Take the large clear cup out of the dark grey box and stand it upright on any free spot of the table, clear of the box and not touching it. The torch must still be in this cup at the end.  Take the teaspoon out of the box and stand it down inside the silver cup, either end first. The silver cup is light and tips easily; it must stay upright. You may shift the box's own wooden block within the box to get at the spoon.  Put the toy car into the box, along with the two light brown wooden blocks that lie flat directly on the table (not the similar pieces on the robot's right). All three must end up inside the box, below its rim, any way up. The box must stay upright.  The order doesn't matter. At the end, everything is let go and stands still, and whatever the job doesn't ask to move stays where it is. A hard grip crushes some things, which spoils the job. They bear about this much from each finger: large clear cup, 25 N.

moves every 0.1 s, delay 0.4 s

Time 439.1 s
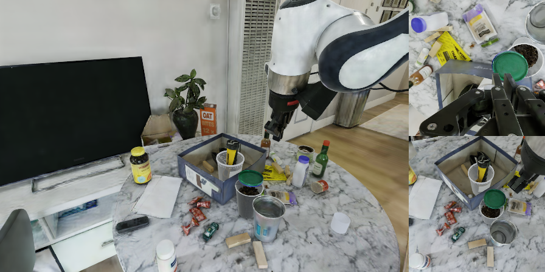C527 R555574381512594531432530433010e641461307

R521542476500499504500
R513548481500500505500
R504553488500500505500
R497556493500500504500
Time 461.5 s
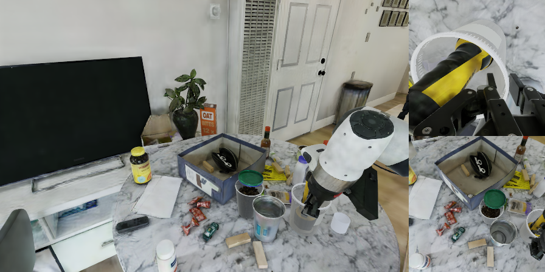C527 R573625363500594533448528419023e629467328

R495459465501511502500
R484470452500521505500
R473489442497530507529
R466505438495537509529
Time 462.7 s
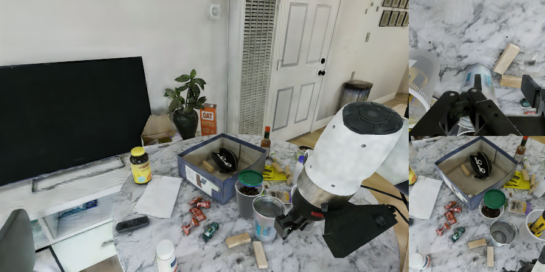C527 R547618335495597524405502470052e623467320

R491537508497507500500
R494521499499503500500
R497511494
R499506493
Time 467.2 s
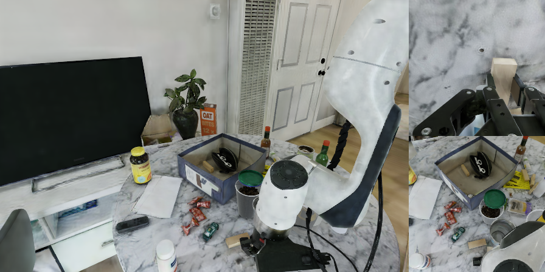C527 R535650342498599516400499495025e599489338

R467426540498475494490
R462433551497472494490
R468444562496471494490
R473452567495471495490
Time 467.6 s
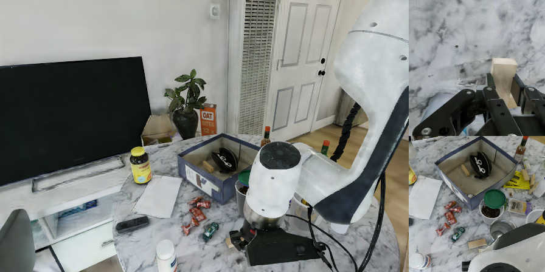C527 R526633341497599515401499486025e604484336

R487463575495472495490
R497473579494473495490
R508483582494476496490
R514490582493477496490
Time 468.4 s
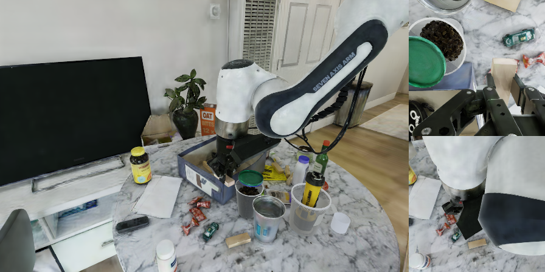C527 R516605389497599511422504437025e616483348

R513520573493481499490
R511538568493482499490
R506564550494486499490
R503582535495489499490
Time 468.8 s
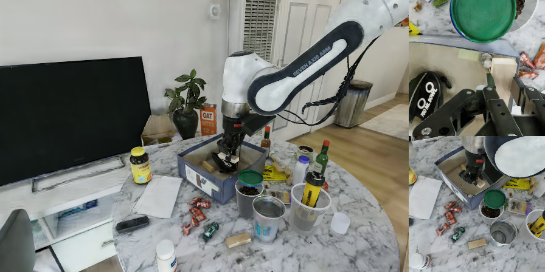C527 R523604415497600508436504423025e619490358

R498588519496493499490
R493587510498495500490
R491572506499497501490
R491557506
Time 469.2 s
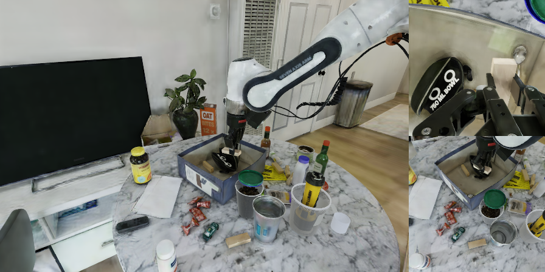C527 R528621429498600503446501416025e618502367

R493538508
R495525510
R496512510
R497504509
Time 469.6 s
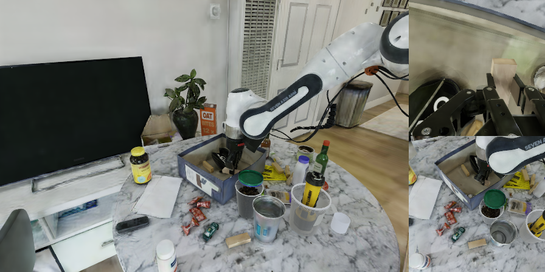C527 R527642429498600500447499415025e615515372

R497500507
R498499506
R499500504
R500501502
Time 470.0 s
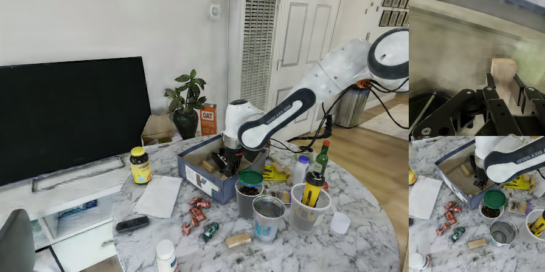C527 R526648430497600500447499415025e613521373

R501502500500499500517
R501501499500500500517
R501501499500500500517
R500500500500500500510
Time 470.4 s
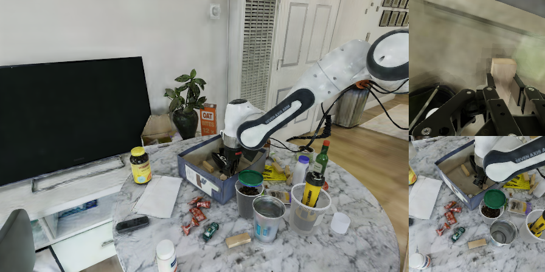C527 R526648431497600501448499414025e612522373

hold
hold
hold
R500486500
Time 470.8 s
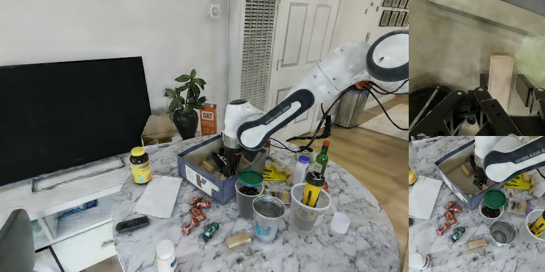C527 R526648431497600501449499414042e612522373

R500473500
R500450499
R501429496
R504412485499498498510
R508402474498496497510
R510408452497490495508
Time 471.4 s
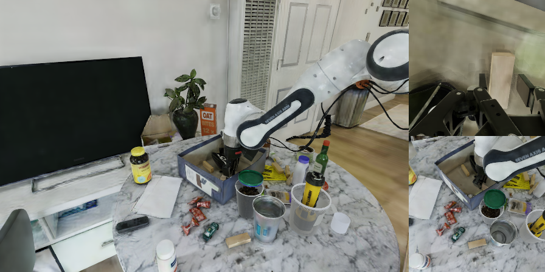C527 R524643434496600503449501414042e613518372

R512417435497485493500
R511440416498480491500
R511458404498477490500
R512479397498474489500
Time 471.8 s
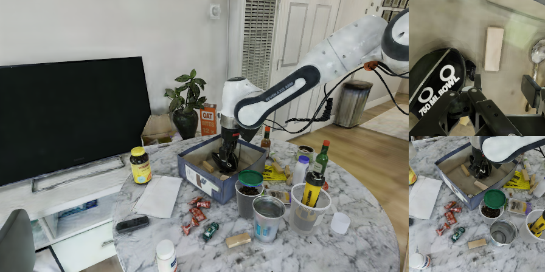C527 R521620432495600504452502412052e614507368

R512492396498473489500
R512499399499472489500
R512502402499472489500
R513510407500472489500
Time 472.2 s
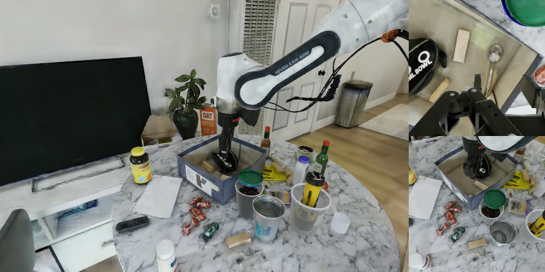C527 R517605409500600503472503404052e616493359

R514517411500472489500
R517536426500475490500
R520553439500478491500
R522570463499484493500
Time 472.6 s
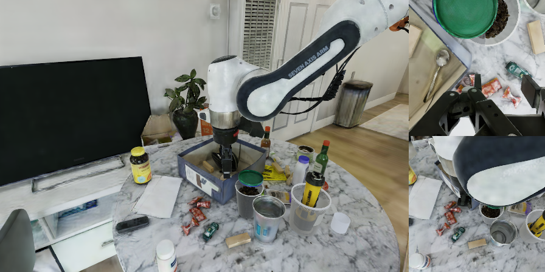C527 R515607379508600502501502400052e613488351

R521583482498489496500
R519583497498495498500
R516577504
R510558504
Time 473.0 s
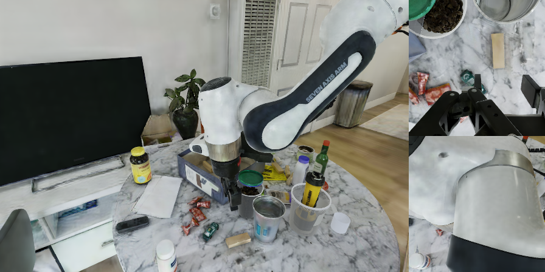C527 R517619358516599506524502403052e607490348

R503542502
R498527500
R496519499
R496511498
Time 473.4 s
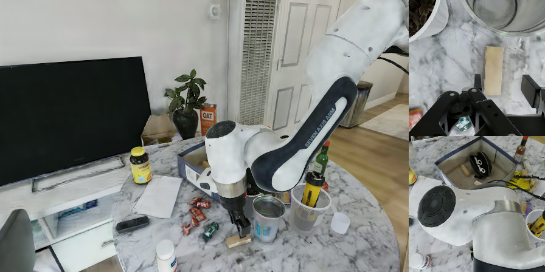C527 R524643358518598504530499405052e601499352

R497505498
R497502498
R498500499
hold
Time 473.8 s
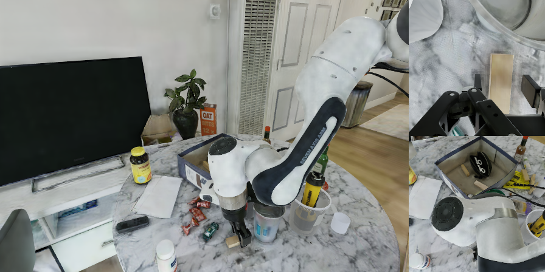C527 R524651359518598504530498405052e599505354

hold
hold
hold
hold
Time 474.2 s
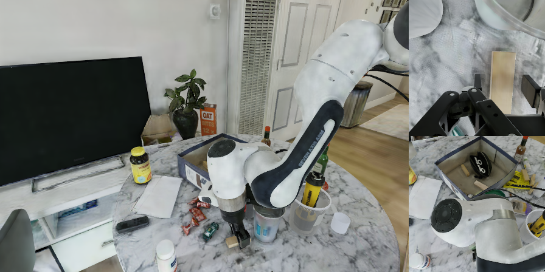C527 R523651359518598504530499405052e598506354

hold
hold
hold
hold
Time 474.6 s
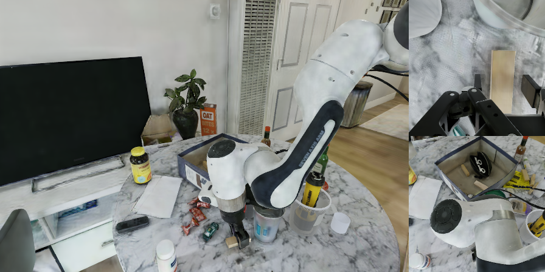C527 R523651358517598505529499404052e598506354

R502499499500500500460
R501499499500500500460
R501499499500500500460
R501499500500500500461
R501499500500500500470
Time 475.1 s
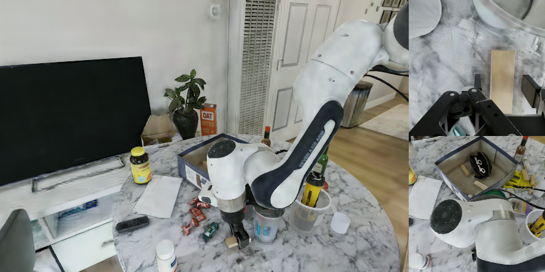C527 R523652358517598505529500404049e598506354

R501499500500500500476
R498486499500500500476
R495472498500500500476
R487449499500502500490
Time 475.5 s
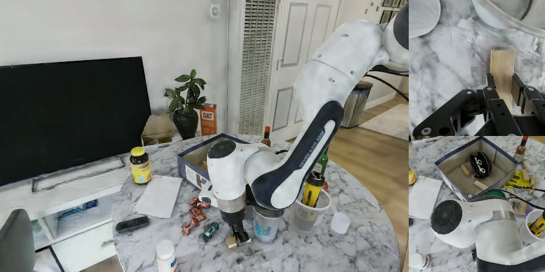C527 R523652358517598505529499404025e598505353

R482429500500504500490
R479413509500508499490
R477405518499510498490
R481409536499515498490
R486417550498518499490
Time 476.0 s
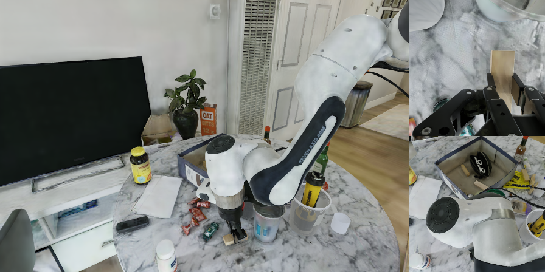C527 R518641358515599505526501403025e600500351

R497437566497522499490
R506455576495524499490
R515474583495525499490
R519486586495525499490
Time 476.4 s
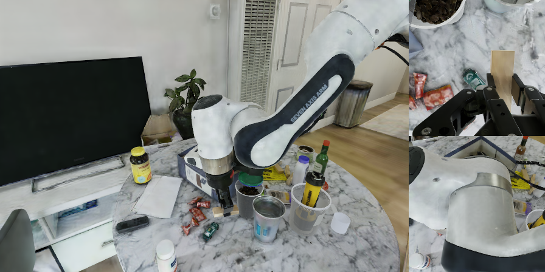C527 R511615369515599505509504401025e604493349

R520495585494526498490
R518500583494526498490
R514513580494526499490
R511525578494525499490
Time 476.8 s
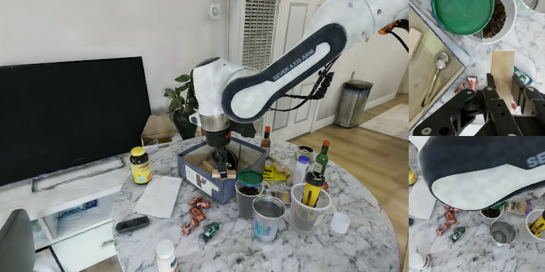C527 R515605393515599502488504401025e608492352

R507550564494521500490
R503570551494517500490
R498585530494512500490
R494591515495508500490
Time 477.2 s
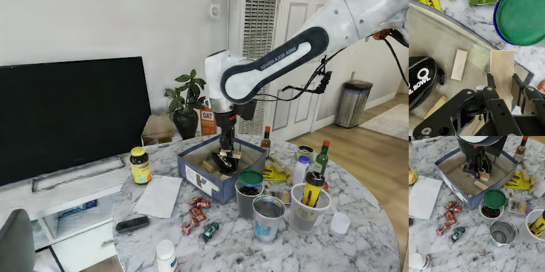C527 R523606419516599498463504407025e608501359

R490579505496504501490
R488566502497502501490
R489545502
R491530504
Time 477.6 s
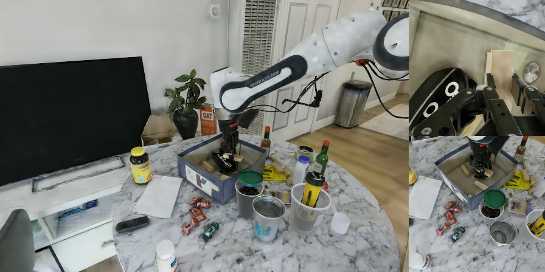C527 R527626432517598493450503413025e605517366

R492516505
R494508505
R496503504
R497502502
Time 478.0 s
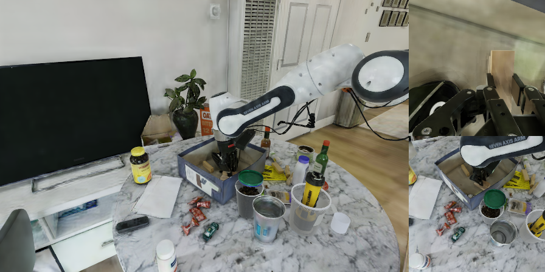C527 R526644431517598492449502414025e601531367

R498502501
R499503499
R500502498498500500518
R501501498498500500518
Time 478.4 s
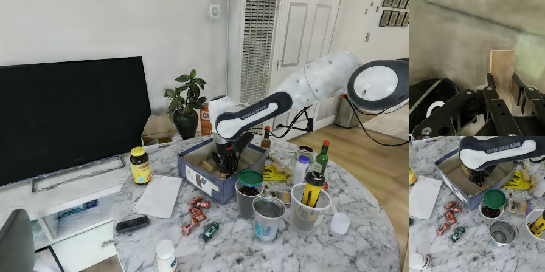C527 R525645433516598493449502414025e600535367

R501500498499499500518
R501498499499499500510
R501498499
hold
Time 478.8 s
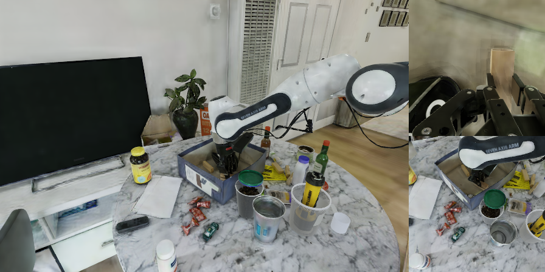C527 R524646433515598491448501414032e600536367

hold
hold
R501489499
R501478499
